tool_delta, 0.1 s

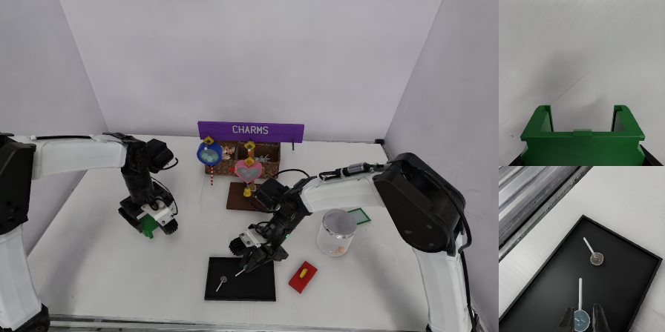R 10 648 355, -59 70 -41, -55 2 83, 13. L -252 624 475, 0 100 1, -65 1 -76, 74. Camera 691, 1 67 75, 100 -2 0

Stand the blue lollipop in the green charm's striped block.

R503501501501503499497 L500500500500500500494
